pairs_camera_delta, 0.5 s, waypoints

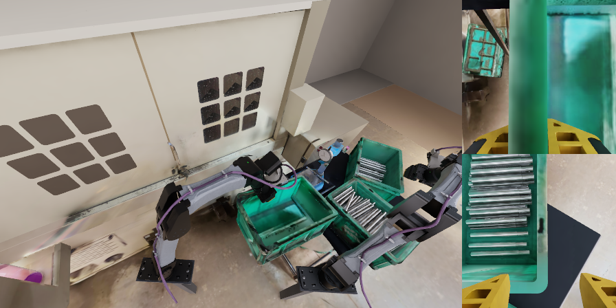R 780 101 772, 25 21 95, 87 38 -31, 49. L 152 166 744, 44 51 74, 41 62 -67, 8. Camera 858, 1 -66 -75

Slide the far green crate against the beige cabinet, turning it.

R: position x=+8 y=+5 z=+13 rotation rx=-0.4 ry=+0.0 rz=-0.4 grip=+1 | L: position x=+0 y=+0 z=+0 rotation rx=+0.0 ry=-0.1 rz=+0.0 grip=-8
